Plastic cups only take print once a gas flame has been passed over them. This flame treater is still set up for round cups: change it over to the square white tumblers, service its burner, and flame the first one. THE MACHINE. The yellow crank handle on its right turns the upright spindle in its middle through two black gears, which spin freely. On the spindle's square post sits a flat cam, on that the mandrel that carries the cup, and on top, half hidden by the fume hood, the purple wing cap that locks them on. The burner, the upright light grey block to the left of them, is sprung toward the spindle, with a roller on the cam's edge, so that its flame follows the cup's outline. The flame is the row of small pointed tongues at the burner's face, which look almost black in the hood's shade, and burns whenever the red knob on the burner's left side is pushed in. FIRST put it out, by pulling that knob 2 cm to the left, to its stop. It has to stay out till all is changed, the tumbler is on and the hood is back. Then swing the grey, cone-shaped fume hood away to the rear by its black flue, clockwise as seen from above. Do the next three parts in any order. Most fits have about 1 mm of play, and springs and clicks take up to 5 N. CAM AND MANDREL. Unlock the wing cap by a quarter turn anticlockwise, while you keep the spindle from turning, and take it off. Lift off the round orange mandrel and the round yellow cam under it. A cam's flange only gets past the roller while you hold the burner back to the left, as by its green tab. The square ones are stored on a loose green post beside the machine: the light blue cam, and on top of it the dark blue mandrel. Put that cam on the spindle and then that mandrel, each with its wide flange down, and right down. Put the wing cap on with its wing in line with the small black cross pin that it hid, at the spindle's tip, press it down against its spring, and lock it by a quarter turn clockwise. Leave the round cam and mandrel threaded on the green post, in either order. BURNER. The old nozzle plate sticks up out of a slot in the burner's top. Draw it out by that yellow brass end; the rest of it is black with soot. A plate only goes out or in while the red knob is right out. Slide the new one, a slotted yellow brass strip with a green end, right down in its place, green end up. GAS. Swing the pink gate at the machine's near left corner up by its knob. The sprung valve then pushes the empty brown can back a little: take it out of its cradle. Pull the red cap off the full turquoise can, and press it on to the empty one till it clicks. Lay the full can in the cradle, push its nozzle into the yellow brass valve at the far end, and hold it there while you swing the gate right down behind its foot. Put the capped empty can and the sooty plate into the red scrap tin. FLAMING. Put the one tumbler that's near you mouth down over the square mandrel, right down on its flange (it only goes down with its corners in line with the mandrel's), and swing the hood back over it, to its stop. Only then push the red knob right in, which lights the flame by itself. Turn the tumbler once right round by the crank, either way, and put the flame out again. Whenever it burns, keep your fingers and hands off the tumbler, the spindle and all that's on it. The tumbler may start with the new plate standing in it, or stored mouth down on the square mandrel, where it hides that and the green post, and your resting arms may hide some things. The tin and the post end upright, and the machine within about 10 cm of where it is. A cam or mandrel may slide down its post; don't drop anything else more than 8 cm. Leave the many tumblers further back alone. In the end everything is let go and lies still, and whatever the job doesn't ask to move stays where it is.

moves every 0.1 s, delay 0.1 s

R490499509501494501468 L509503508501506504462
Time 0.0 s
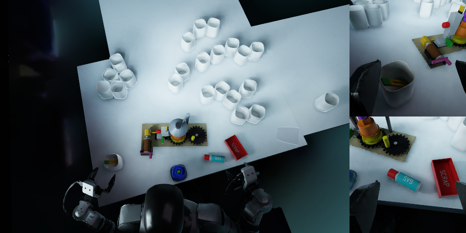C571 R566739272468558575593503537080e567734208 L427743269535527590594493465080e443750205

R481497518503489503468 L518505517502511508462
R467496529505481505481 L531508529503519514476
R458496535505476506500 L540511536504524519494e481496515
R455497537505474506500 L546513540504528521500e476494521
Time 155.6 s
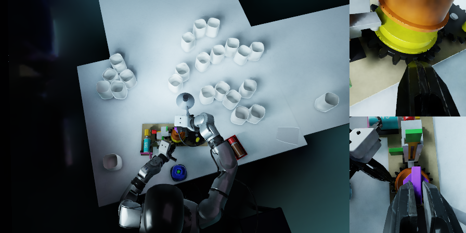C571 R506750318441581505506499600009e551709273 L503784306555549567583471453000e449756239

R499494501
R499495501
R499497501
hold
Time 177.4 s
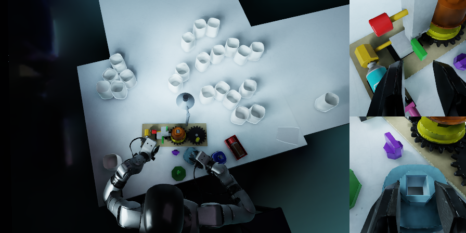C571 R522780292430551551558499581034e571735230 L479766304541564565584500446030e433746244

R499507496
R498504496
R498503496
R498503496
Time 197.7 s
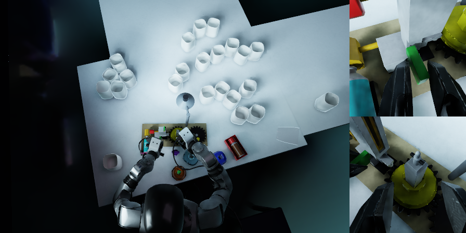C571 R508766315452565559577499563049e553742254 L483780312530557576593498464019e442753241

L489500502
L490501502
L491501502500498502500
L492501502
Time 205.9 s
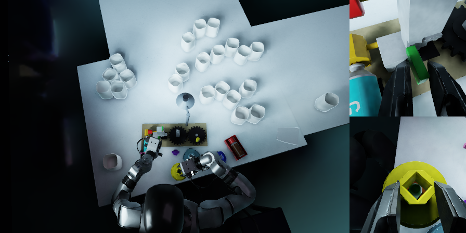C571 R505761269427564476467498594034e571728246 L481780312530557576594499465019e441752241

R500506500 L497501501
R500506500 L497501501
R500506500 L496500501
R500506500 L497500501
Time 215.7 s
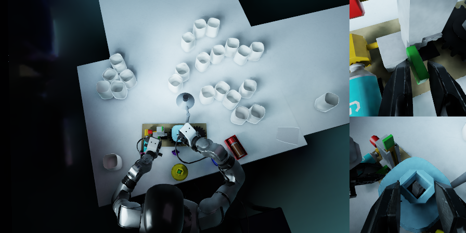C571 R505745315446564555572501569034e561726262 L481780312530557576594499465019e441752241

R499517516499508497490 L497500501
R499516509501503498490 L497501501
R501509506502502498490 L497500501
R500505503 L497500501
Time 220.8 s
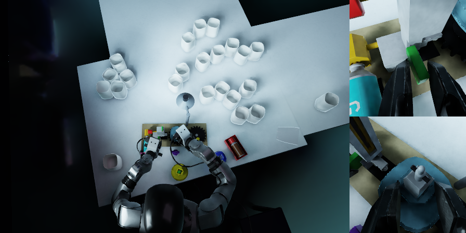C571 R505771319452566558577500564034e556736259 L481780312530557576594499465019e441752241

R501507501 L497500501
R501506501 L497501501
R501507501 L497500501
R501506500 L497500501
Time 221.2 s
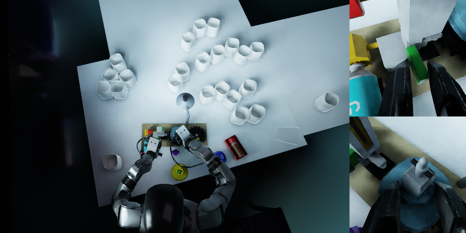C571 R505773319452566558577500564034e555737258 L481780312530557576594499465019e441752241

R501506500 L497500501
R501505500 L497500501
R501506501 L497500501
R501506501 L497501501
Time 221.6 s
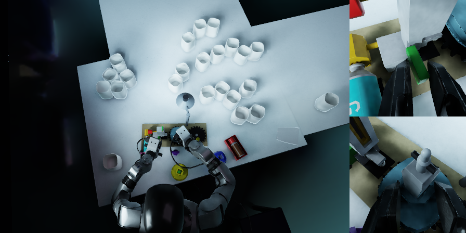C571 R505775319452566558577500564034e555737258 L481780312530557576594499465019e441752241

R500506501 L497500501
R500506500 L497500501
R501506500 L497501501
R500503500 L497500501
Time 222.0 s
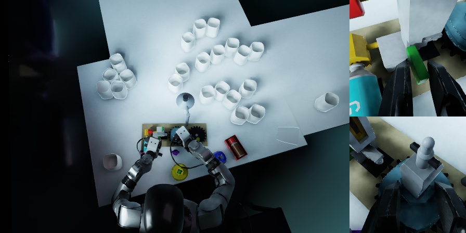C571 R505777319452566558577500564034e554738258 L481780312530557576594499465019e441752241

L496500501
L497500501
L497500501
L497501501
L497500501
L497500501
L497500501
R500501500500500499517 L497500501
R501501500500500499517 L497500501
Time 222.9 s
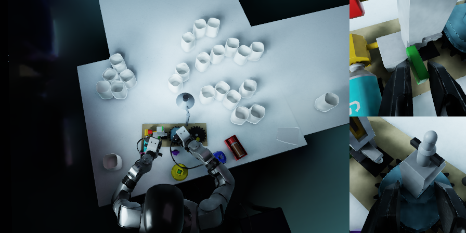C571 R505777319452566558577499564035e554738258 L481780312530557576594499465019e441752241

R500500500500500500514 L497500501
L497500501
L497500501
L497500501
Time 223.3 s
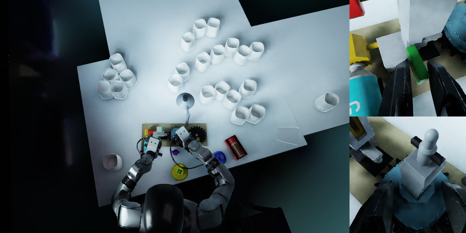C571 R505778319452566558577499564049e554738258 L481780312530557576594499465019e441752241

L497500501
L502501501
L508501501
R503492497 L513501501
R506484494 L516501501
R506477490 L510500501500499501514
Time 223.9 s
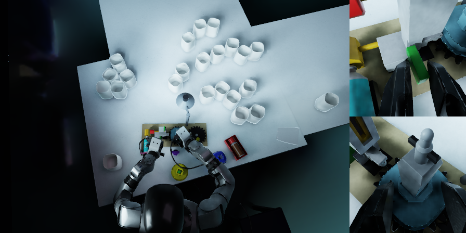C571 R506777319453566558577498564049e555738257 L484780312529557577594498466018e443753241

R507475489 L504501501500500501513
R509477486500498501500 L500495496500500501507
R514480485500497501500 L497489492
R522486482500493501500 L499484487
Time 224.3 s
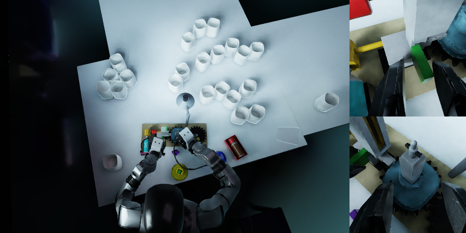C571 R511768315453566558576498565049e562734254 L484779311526558577595501468031e444753241

R528491479500490502500 L502481486
R530493480501489502500 L501481486
R528493481502489502500 L501481486
R529493483503489501500 L507489488499504497500
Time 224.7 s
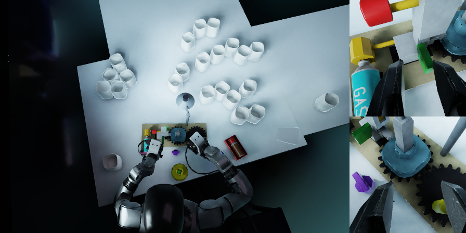C571 R523768307446567551569500573049e571728246 L482772307524558578595502469031e443753240

R530493483503489501500 L508494492499504498500
R533494483502488501500 L508499495499503498500
R537495482502488501500e508489478 L509500496499503498500
R546495478503486500500e506491478 L509500496499503498500
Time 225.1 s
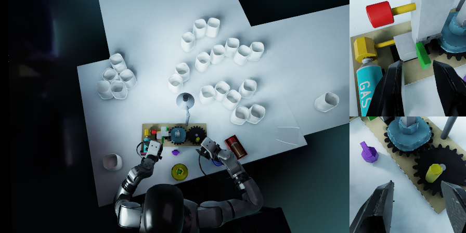C571 R533767300439566544559501580049e576723239 L482771306524558578595503469031e443753239

R555494476504485499500 L509500496499503498500
R556493476503485498500 L508500497499502498500
R553494477503486499500 L505500498
R545496478502488499500 L503500499
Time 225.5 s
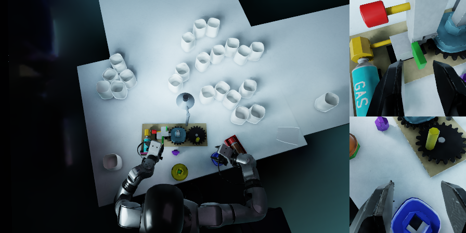C571 R552766291431565532542500591049e577721233 L483771306526558577595501467031e443754239

R541498480502491498500
R525499488501495499500
R514499495
R506499499
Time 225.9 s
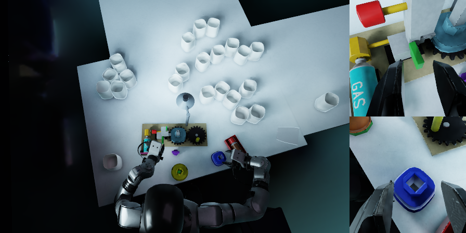C571 R561766286428564526534499594049e577722233 L483771306527558577594501467031e443754239

R504499499
R503499500
R503499500
R503499500
R503499500
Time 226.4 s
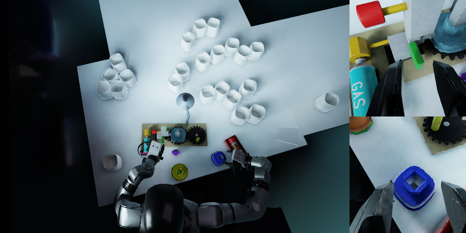C571 R562766286428565527534499594049e577722234 L484771306527558577594501467031e443754239

hold
hold
hold
hold
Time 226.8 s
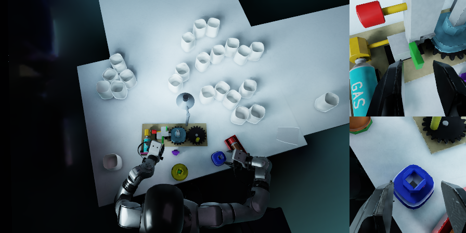C571 R562766286429565527534499594049e577723234 L484771306527558577594500467031e443754239

hold
R498506500
R496512501
R494516502
R493518502
R494516501
R494516501
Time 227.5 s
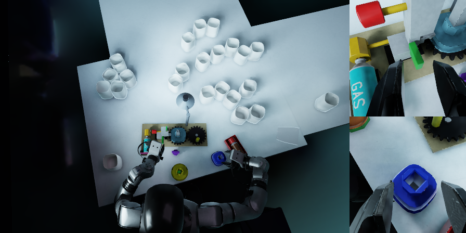C571 R560771287428564527535499594049e576725235 L484771306527558577594500467031e443754239

R493516502
R492516503
R493516502
R494513501
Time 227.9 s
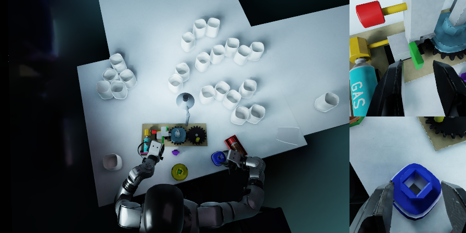C571 R558775288428564527535499594049e574728236 L484771306527558577594500467031e443754239

R496508500499499499460
R497504499499499499460
R497502500499499499465
R497502500499499499467
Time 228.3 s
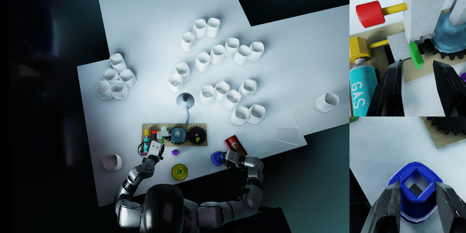C571 R558777288429565527535499594034e574729236 L484771306527558577594500467031e443754239

R498502499499499500467
R498502499500499500467
R498492499
R498481499
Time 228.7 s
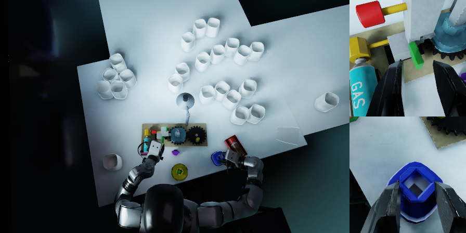C571 R558777288429565527534499594034e574728236 L484771306527558577594500467031e443754239

R497472499
R497467504
R496477504
R497488504
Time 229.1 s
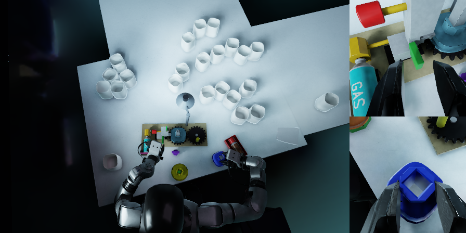C571 R558769287430567525533500594034e577723234 L484771306527558577594500467031e443754239

R499494503
R500496503
R500496503
R501496502
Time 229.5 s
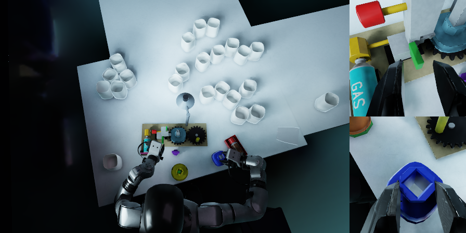C571 R557768287429566525534500594034e577722233 L484771306527558577594500467031e443754239

R501497502
R500498501
hold
hold
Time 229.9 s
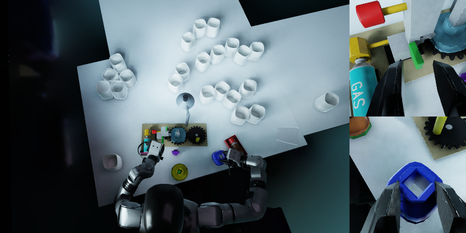C571 R557767288429565526534499594034e577722233 L484771306527558577594500467031e443754239

hold
hold
R491493505499502500490
R482486510499505500490
R471477516500508500490
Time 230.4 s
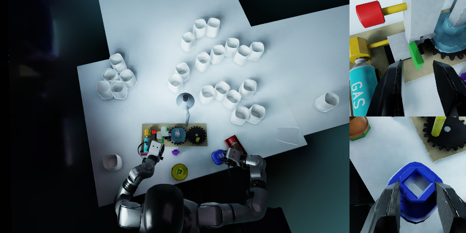C571 R555765289430566528537499593034e578720233 L484771306527558577594500467031e443754239

R464473520500510501490
R455467524500512502490
R450464527499513502490
R448461528500514501490
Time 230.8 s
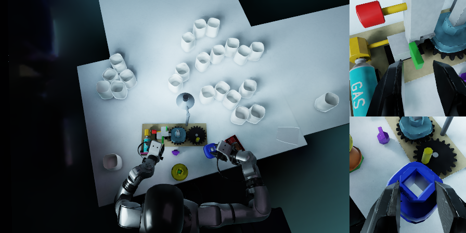C571 R541753298434564539549498587034e578714236 L484771306527558577594500467031e443754239

R449465526498515501490
R451477524496515501490e484516547
R452485524495515500490e473521556
R456496527495515499490
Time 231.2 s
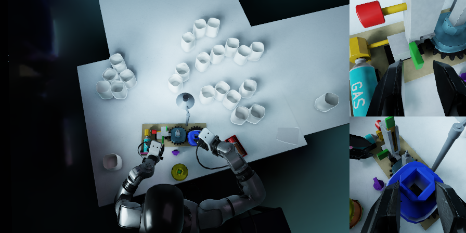C571 R520740309439561551563499577034e572717250 L484771306527558577594500467031e443754239

R459503530496516498490
R469511526497513498490
R474513520498509498490
R490514514500506497490
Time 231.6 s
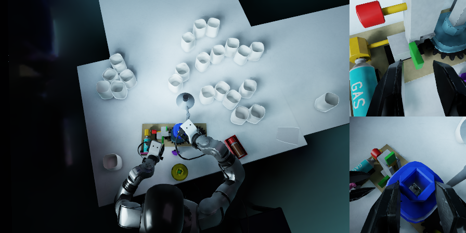C571 R508741316447564556573501568034e561723264 L484771306527558577594500467031e443754239

R493514507
R498507505
R496502503
R494498502
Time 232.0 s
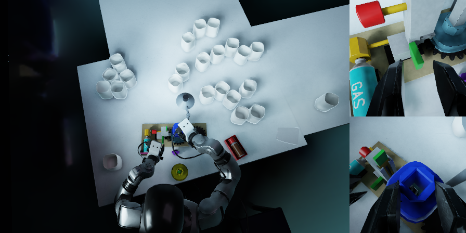C571 R507746318451566557576500565034e558725265 L484771306527558577594500467031e443754239

R495497502
R495497502
R496497501
R497497501
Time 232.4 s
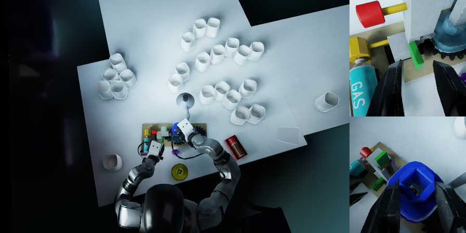C571 R506746319451565557576500565034e558725265 L484771306527558577594500467031e443754239

R498498501
R499498501
hold
hold
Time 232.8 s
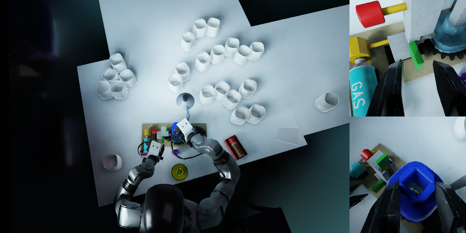C571 R506746319450565558576499566034e557725265 L484771306527558577594500467031e443754239

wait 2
R500503500
R500505500
R500506500
R500508499
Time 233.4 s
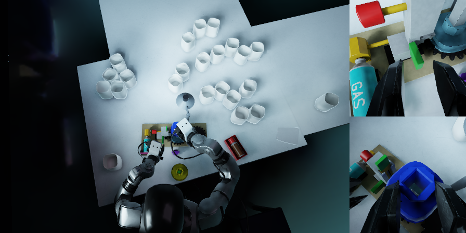C571 R505746319451564558576499565034e557725265 L484771306527558577594500467031e443754239

R500508498
R500507499
R500507499
R501507499
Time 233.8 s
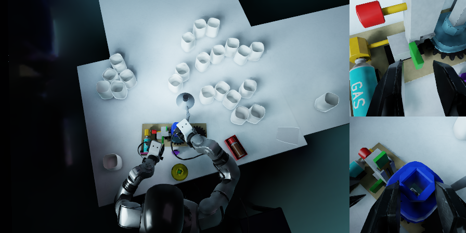C571 R505748319451564558576499566034e558726265 L484771306527558577594500467031e443754239

R501508499
R501508499
R501507499
R500507498
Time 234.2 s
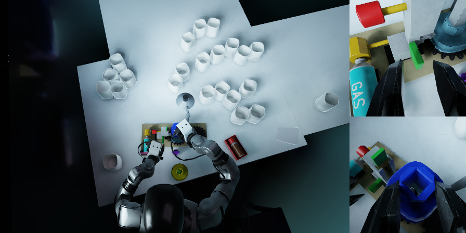C571 R505750319451564558576499565034e558727264 L484771306527558577594500467031e443754239

R500505498
R500504499
R501503499
R501503499
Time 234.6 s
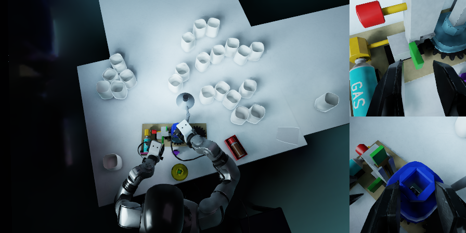C571 R505750319450564558575499566034e558727264 L484771306527558577594500467031e443754239

R501503499
R501503499
R501502499
hold
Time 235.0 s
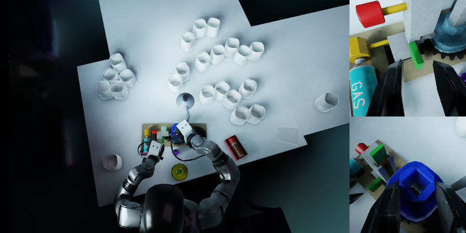C571 R505751319450565558576499566034e558727264 L484771306527558577594500467031e443754239

hold
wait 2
R500504500
R500508500
R500510500
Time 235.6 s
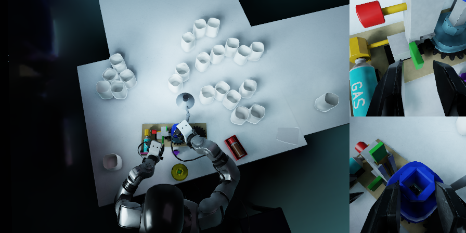C571 R506752319450565558576500566034e558728263 L484771306527558577594500467031e443754239

R500511500
R500512500
R500512500500500498490
R501511500
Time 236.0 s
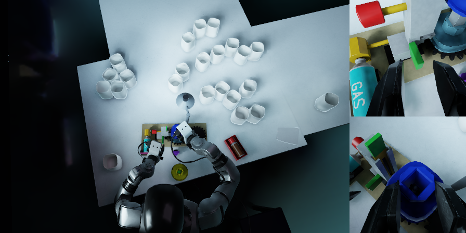C571 R505756319450564558575499566034e558729262 L484771306527558577594500467031e443754239

R501508500
R501508500
R501509500
R501509500
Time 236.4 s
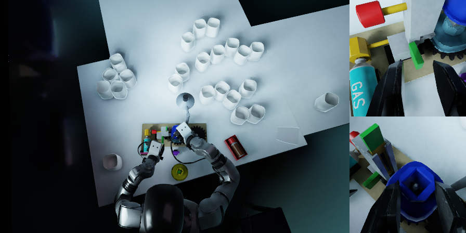C571 R505758319450565558575499566034e558730262 L484771306527558577594500467031e443754239

R501508500
R501508500
R501508500
R501508500
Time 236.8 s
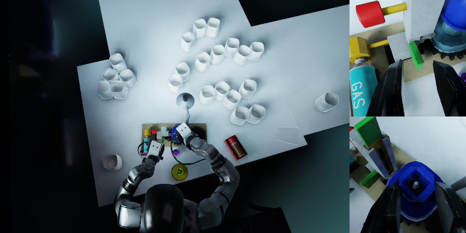C571 R505760319450565558575499566034e558731261 L484771306527558577594500467031e443754239

R501507500
R501507501
R500507501
R500508500
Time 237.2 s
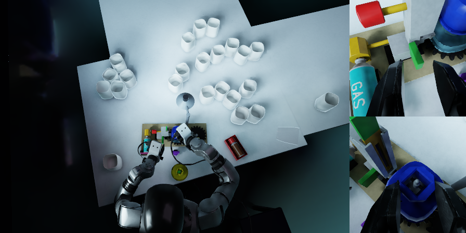C571 R505762319451565558575499566034e558732260 L484771306527558577594500467031e443754239

R500507500
R501507500
R501506501
R500504500
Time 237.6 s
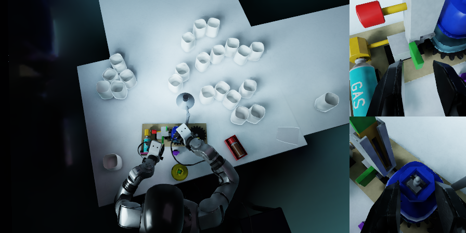C571 R505764319451565558575499566034e558733260 L484771306527558577594500467031e443754239

R500502500
hold
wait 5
R500500500500500500517 L490494498501502500500
R500500500500500500517 L480488496502504499500
